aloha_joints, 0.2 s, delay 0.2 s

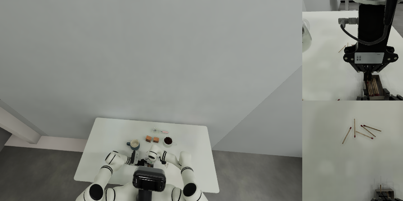R joints 57 115 -139 -72 49 80 166, 259 -60 24, 0 0 -100, -99 12 0, 2. L joints -67 -122 -98 35 75 -68 158, 251 -17 16, -6 -78 -62, -100 8 1, 31. Camera -43 -13 1319, 62 -3 -79, -1 -100 3
[-1.164, -2.121, -1.706, 0.613, 1.309, -1.182, 2.755, 0.51, 0.991, 1.999, -2.426, -1.253, 0.847, 1.393, 2.902, 0.03]

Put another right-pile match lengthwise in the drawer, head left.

[-1.164, -2.121, -1.706, 0.613, 1.309, -1.182, 2.755, 0.48, 1.021, 2.055, -2.442, -1.229, 0.832, 1.393, 2.908, 0.00]
